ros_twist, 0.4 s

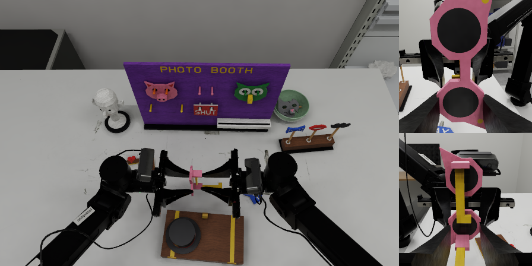R 238 -3 250, 3 100 -1, 100 -3 0, 29. L 238 33 241, -5 -100 0, -100 5 0, 38. Camera 5 0 908, 49 1 -87, 1 -100 -1

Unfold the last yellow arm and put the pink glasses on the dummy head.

right_twist: {linear: {x: 0.000, y: 0.022, z: 0.005}, angular: {x: 0.00, y: 0.00, z: 0.00}}
right_gripper: {position: 0.031}
left_twist: {linear: {x: 0.000, y: 0.000, z: 0.000}, angular: {x: 0.00, y: 0.00, z: 0.00}}
left_gripper: {position: 0.000}
